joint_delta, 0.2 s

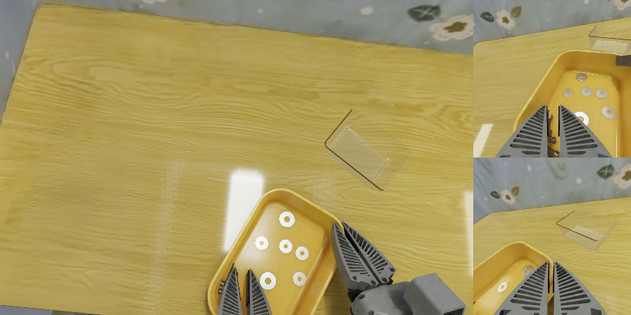R joints -124 2 -5 -157 5 -49 5, 376 -127 59, 81 22 -54, 12 -97 -23, 7. L joints 114 14 45 -155 4 62 40, 309 44 40, 76 -3 -65, -17 -97 -15, 19. Camera 341 87 655, 28 -7 -96, -5 -100 6

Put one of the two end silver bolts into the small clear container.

R500500500500500500500495 L499491496503503504503499
